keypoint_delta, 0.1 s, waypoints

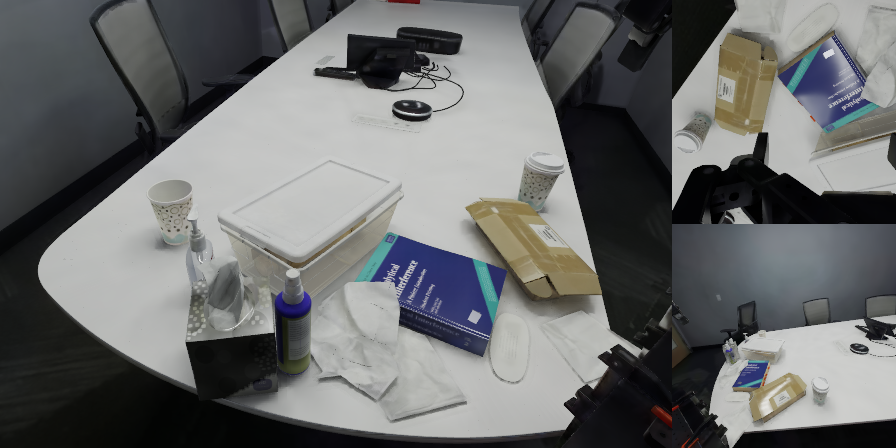R 315 106 433, 2 96 28, -91 13 -40, 86. Camera 589, 3 59 81, 100 -5 0

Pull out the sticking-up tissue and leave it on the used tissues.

R457517502488501494514498505
